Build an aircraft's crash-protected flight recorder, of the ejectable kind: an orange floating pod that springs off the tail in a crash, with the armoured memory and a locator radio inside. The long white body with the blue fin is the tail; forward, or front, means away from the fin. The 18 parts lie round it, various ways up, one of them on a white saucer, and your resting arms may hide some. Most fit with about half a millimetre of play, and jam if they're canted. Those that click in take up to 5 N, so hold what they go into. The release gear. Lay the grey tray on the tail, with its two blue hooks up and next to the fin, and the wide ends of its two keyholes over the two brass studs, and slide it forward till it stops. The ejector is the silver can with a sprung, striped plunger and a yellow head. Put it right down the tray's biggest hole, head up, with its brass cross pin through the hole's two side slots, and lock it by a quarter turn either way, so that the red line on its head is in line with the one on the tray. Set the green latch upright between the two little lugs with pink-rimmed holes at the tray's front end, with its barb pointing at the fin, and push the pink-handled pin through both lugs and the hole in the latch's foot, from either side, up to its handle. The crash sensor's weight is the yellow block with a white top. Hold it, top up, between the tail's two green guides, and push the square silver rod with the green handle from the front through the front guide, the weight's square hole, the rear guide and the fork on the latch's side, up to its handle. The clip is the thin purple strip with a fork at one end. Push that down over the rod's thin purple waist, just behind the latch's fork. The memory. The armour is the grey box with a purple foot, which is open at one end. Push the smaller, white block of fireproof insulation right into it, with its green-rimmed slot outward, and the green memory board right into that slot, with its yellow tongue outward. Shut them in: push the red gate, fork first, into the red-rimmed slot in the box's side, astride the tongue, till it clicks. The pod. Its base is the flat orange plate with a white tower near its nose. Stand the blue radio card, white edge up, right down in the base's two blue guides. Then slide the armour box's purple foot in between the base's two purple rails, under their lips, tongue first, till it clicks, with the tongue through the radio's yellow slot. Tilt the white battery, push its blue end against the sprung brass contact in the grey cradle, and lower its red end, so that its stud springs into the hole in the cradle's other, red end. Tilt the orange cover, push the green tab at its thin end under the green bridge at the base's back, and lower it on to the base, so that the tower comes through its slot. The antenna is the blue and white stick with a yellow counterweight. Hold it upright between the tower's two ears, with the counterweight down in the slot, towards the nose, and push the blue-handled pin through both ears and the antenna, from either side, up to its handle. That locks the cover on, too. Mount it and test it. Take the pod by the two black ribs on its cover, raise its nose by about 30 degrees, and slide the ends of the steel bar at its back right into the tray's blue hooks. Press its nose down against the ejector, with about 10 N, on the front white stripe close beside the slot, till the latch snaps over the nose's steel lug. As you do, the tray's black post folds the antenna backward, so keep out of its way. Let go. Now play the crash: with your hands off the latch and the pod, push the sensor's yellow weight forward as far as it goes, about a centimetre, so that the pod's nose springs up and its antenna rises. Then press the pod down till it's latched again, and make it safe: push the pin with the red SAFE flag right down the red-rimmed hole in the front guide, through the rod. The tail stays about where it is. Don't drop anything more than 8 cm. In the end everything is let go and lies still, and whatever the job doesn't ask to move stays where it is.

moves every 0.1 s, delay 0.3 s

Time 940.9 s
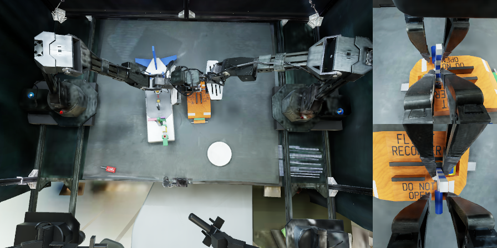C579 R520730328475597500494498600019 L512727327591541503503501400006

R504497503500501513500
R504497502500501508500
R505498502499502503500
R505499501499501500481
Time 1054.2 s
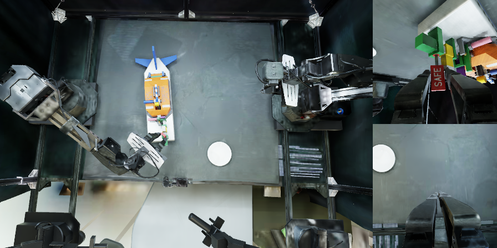C579 R561681309452588500503501600000 L476716277542577548424500566019

L495508502
L496507502
L495508502
L495509502
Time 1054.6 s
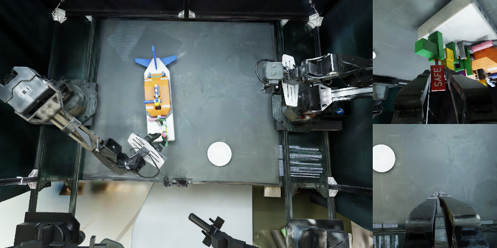C579 R561681309452588500503501600000 L476718277542577548424500566019

L500500500500500500490
L500500500
hold
hold
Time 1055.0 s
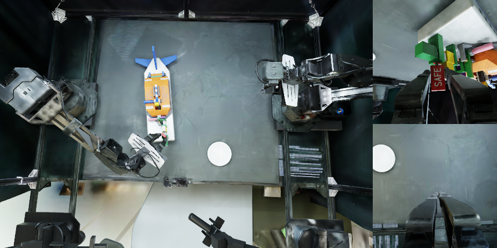C579 R561681309452588500503501600000 L476719277541577548424499566019

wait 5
L499502500
L498505500499501500490
L498506501
L498505500
L498504500
L498505500
L498505501
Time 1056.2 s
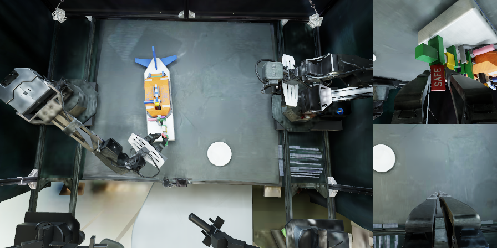C579 R561681309452588500503501600000 L476720277542577548425500566019

L498505500
L499502500
L499501501
hold
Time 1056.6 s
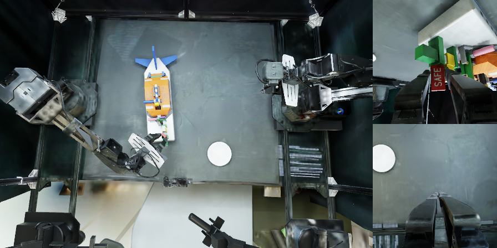C579 R561681309452588500503501600000 L476720277542577548425500566019

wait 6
L499501500500500500520
L499500500501500501520
L500500500501500500515
hold
hold
hold
hold
